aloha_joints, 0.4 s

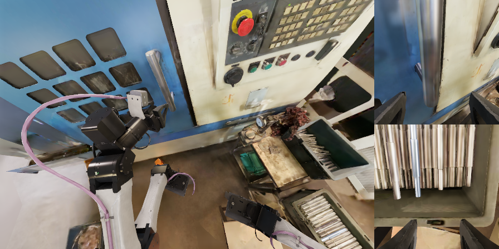R joints -101 129 73 -28 -10 -52, -47 -605 110, 15 -13 -98, -75 -66 -3, 39. L joints 24 37 62 -46 27 2, 229 231 551, 95 -6 -32, -2 -99 13, 59. Camera 55 -6 890, 35 29 -89, 33 -93 -17
[0.424, 0.650, 1.089, -0.799, 0.463, 0.032, 0.66, -1.763, 2.255, 1.273, -0.490, -0.176, -0.900, 0.44]

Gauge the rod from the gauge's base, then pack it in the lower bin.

[0.424, 0.650, 1.089, -0.799, 0.463, 0.032, 0.67, -1.761, 2.223, 1.286, -0.517, -0.168, -0.908, 0.45]
